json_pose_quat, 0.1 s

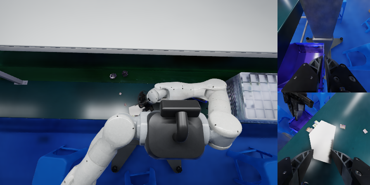R 166 104 21, -17 35 -92, 80 59 8, 49. L -32 162 -54, 0 -59 -81, -100 -1 0, 3. Camera -9 135 1030, 26 0 -96, 3 -100 1
{"right": {"position": [0.166, 0.104, 0.021], "rotation": [0.157, -0.437, -0.877, -0.121], "gripper": 0.049}, "left": {"position": [-0.032, 0.162, -0.054], "rotation": [0.219, 0.675, -0.670, 0.218], "gripper": 0.003}}

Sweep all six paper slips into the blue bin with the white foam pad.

{"right": {"position": [0.153, 0.103, 0.020], "rotation": [0.157, -0.438, -0.877, -0.120], "gripper": 0.038}, "left": {"position": [-0.031, 0.162, -0.054], "rotation": [0.220, 0.675, -0.670, 0.218], "gripper": 0.000}}
